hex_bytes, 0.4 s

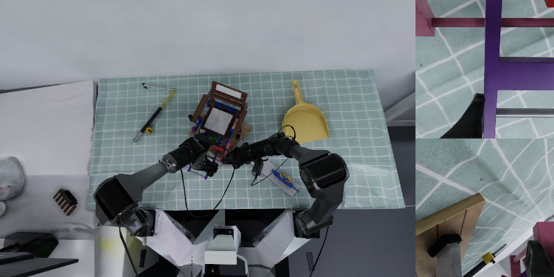R 7 986 222, -81 57 -10, -33 -59 -73, 14. L -89 969 196, 1 100 -2, 90 -2 -43, 79. Camera 1062, -6 95 30, 100 6 0

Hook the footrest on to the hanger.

800800800800800800FFF7FE7FD8088008008009B6
